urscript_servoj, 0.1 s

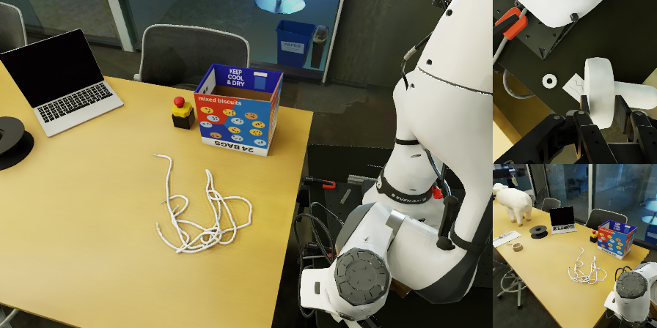R joints 21 5 39 -157 0 146 17, 140 291 83, -20 -18 -96, -68 73 0, 32. Camera 339 521 839, 7 -62 -78, -99 -11 0
servoj([0.3686, 0.0836, 0.6794, -2.7481, 0.0067, 2.5561, 0.2979])
rq_move(162)

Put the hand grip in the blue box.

servoj([0.3672, 0.0852, 0.6788, -2.7459, 0.0090, 2.5483, 0.2940])
rq_move(255)
